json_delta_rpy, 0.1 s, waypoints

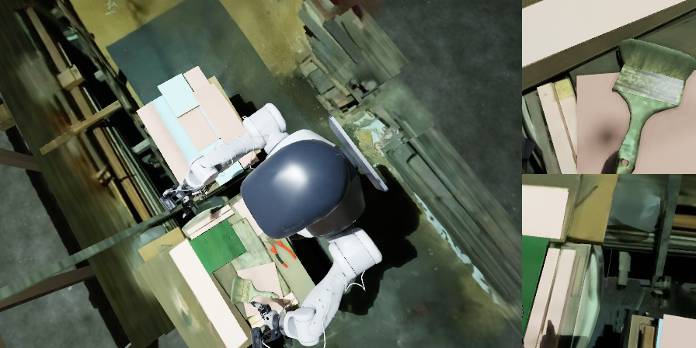R 465 -238 230, 83 13 -54, 14 -99 -3, 120. L 427 330 212, 73 -29 -62, -36 -93 0, 116. Camera 175 -4 1297, -9 -14 -99, -84 55 0

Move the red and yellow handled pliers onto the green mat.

{"left": {"position": {"x": -25.0, "y": -20.8, "z": -8.3}, "rotation": {"roll": 2.3, "pitch": 2.2, "yaw": -6.4}, "grip": 0.92}}
